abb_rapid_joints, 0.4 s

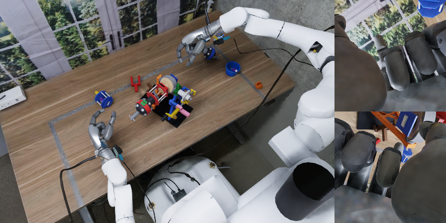R joints 15 -75 -71 -107 30 -9 43, 538 -160 281, -35 47 -81, -93 -7 36, 31, tips -59 -133 236, -57 -174 236, -24 -130 145, -1 -129 144, 15 -131 138. L joints 76 36 5 -110 -23 -4 17, 546 222 190, 53 -85 -5, 79 51 -34, 48, tips -60 140 223, -61 198 223, -26 152 124, -7 162 127, 13 158 114. Camera -15 290 1093, 42 -27 -87, -54 -84 0
T_ROB_R: MoveAbsJ [15.0,-75.4,-71.5,-107.1,30.1,-9.1,42.7], vmax, fine, tool0;
T_ROB_R: g_MoveTo 31.3;
T_ROB_R: Set_thumb [-58.8,-133.4,235.9];
T_ROB_R: Set_index [-57.0,-173.7,236.4];
T_ROB_R: Set_middle [-24.3,-130.2,144.8];
T_ROB_R: Set_ring [-1.3,-129.1,144.3];
T_ROB_R: Set_little [15.1,-131.5,138.4];
T_ROB_L: MoveAbsJ [76.0,36.4,5.5,-109.7,-23.3,-3.9,17.4], vmax, fine, tool0;
T_ROB_L: g_MoveTo 47.6;
T_ROB_L: Set_thumb [-60.2,140.0,223.1];
T_ROB_L: Set_index [-60.5,198.1,222.6];
T_ROB_L: Set_middle [-25.7,152.1,124.4];
T_ROB_L: Set_ring [-7.4,162.0,127.1];
T_ROB_L: Set_little [13.5,157.7,113.7];

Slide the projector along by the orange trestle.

T_ROB_R: MoveAbsJ [7.0,-75.8,-73.4,-96.9,23.6,12.8,32.8], vmax, fine, tool0;
T_ROB_R: g_MoveTo 33.1;
T_ROB_R: Set_thumb [-58.7,-133.7,235.8];
T_ROB_R: Set_index [-56.8,-173.1,236.3];
T_ROB_R: Set_ring [-1.3,-129.1,144.4];
T_ROB_L: MoveAbsJ [71.6,34.5,4.2,-115.9,-28.3,15.7,22.8], vmax, fine, tool0;
T_ROB_L: g_MoveTo 61.1;
T_ROB_L: Set_thumb [-62.4,135.1,223.3];
T_ROB_L: Set_index [-63.2,204.0,222.7];
